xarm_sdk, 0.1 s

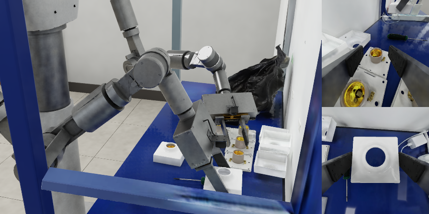R 591 -231 104, 50 2 -86, 4 -100 1, 86. L 608 32 61, 32 -83 -45, -94 -35 -1, 49. Camera 635 -953 604, -24 88 -41, 97 26 0
right.set_servo_cartesian([590.6, -230.6, 104.3, 179.7, -30.3, 2.4])
right.set_gripper_position(774)
left.set_servo_cartesian([608.0, 32.2, 60.9, -179.0, -62.9, -70.2])
left.set_gripper_position(441)

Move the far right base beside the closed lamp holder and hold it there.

right.set_servo_cartesian([589.4, -226.3, 105.0, 179.6, -30.1, 2.5])
right.set_gripper_position(633)
left.set_servo_cartesian([610.2, 24.4, 48.8, -178.8, -63.0, -70.4])
left.set_gripper_position(437)
